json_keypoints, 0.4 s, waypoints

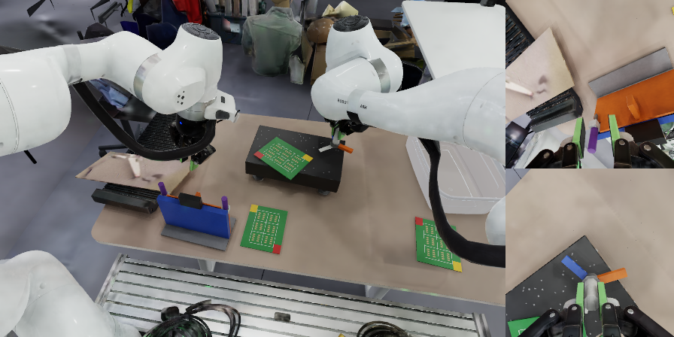R 590 -92 174, 16 -13 -98, -64 -77 0, 19. L 398 289 193, -6 20 -98, -48 -87 -14, 32. Camera -113 37 798, 64 11 -76, 17 -99 0
{"right": {"points": [570.7, -75.7, 291.9, 602.4, -76.8, 174.5, 577.6, -106.5, 174.5]}, "left": {"points": [404.7, 265.2, 310.8, 385.2, 266.3, 189.6, 410.1, 311.1, 197.1]}}

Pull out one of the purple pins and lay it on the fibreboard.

{"right": {"points": [595.5, -65.3, 290.9, 613.4, -85.3, 173.6, 594.6, -92.7, 173.7]}, "left": {"points": [395.8, 342.3, 327.1, 353.0, 321.3, 214.0, 358.3, 373.2, 214.3]}}
